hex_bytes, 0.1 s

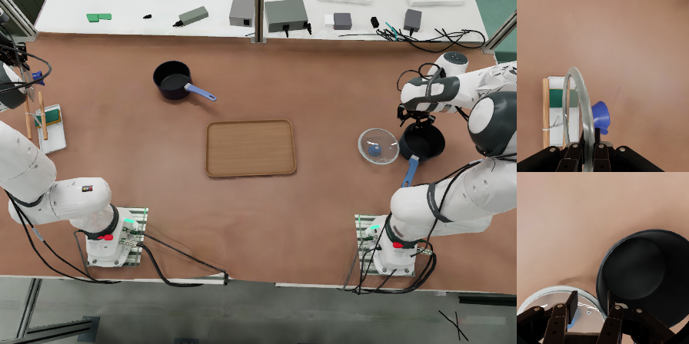R 615 1030 625, 6 100 -7, 85 -9 -52, 41. L -850 857 762, 6 100 3, 92 -7 38, 11. Camera 1153, 1 93 38, 100 -1 0

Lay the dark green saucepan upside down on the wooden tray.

8008008008008008008B77F97FD8027FE809802FFD
